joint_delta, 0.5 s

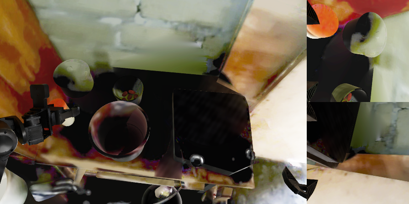R joints 9 -13 -57 -139 -2 55 76, 366 -452 242, 90 33 -29, 35 -94 2, 94. L joints -35 63 -9 -102 105 67 42, 554 395 204, 70 -4 -72, 0 -100 6, 94. Camera 155 21 995, 48 2 -88, 5 -100 0

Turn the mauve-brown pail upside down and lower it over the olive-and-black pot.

L497572432377589448432500
